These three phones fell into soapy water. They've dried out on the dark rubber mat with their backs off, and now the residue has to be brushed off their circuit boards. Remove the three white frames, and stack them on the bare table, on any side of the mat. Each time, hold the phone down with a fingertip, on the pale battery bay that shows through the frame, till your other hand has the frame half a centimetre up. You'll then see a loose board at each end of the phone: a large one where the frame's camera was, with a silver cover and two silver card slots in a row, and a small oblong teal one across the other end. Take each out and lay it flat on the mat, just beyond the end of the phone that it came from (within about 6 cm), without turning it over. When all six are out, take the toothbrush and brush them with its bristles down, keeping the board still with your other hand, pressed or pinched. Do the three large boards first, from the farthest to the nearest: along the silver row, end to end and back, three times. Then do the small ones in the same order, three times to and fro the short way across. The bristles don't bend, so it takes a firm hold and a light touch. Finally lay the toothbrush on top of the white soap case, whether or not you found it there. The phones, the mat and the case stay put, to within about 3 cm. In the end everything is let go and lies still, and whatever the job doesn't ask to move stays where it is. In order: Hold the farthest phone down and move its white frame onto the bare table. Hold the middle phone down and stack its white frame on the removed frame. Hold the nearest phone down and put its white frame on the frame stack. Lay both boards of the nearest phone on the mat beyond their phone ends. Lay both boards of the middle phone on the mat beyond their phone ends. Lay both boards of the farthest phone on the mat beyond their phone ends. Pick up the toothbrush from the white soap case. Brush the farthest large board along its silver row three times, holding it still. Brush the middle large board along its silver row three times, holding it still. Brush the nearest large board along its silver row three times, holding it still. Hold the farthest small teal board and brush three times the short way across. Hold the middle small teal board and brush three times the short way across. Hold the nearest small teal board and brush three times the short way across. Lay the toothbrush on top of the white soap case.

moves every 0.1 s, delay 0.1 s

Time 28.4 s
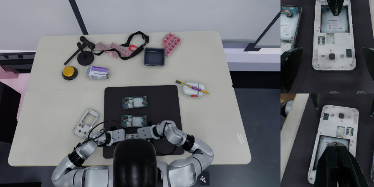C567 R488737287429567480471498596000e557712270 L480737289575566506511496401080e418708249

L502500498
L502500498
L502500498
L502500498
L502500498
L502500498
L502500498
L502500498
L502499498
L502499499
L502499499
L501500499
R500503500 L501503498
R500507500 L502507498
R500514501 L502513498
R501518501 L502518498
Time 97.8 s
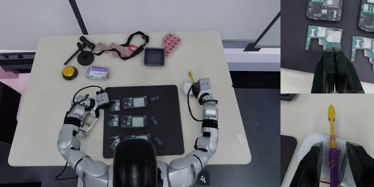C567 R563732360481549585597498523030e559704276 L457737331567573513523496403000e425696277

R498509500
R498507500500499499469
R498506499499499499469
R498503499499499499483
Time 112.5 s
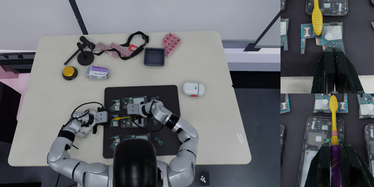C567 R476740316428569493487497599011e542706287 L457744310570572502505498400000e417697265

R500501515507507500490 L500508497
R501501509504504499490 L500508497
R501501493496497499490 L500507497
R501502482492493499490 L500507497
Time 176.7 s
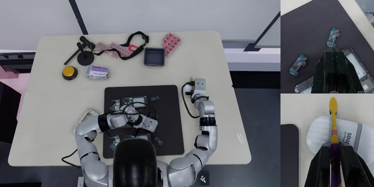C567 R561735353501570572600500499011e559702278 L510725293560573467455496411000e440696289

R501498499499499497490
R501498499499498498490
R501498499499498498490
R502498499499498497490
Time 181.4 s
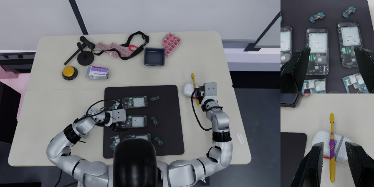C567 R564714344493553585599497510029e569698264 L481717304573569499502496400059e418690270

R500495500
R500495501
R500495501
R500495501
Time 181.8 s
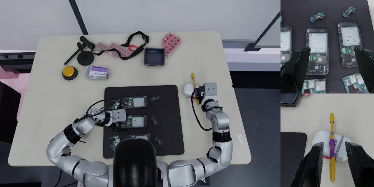C567 R564714344493553585599497510029e569698264 L481717304573569499502496400059e418690270

R501495501
R500495501
R500495501
R501495501
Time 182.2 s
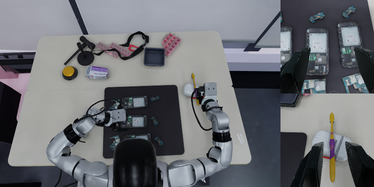C567 R564714344493553585599497510029e569698264 L481717304573569499502496400059e417690270

R500495501
R500495501
R501495501
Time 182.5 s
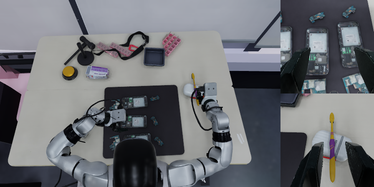C567 R564714344493553585599497510029e569698264 L481717304573569499502496400059e417690270

R500495501
R500495501
R501495501
R500495501
R500495501
R501495501
done
